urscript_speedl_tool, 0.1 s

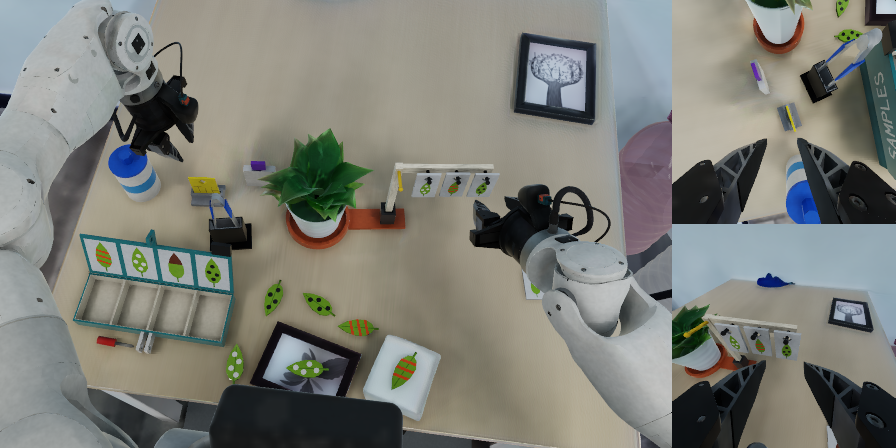R 244 806 417, -20 60 78, 98 6 21, 45. L -265 849 557, 18 98 -6, -36 1 -93, 37. Camera 988, 0 90 43, 100 0 0

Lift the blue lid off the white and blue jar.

speedl(in_tool([0.000, 0.000, 0.000, 0.00, 0.00, 0.00]), a=5) # right
rq_move(113) # right
speedl(in_tool([-0.038, 0.021, -0.018, -0.01, -0.09, 0.15]), a=5) # left
rq_move(132) # left
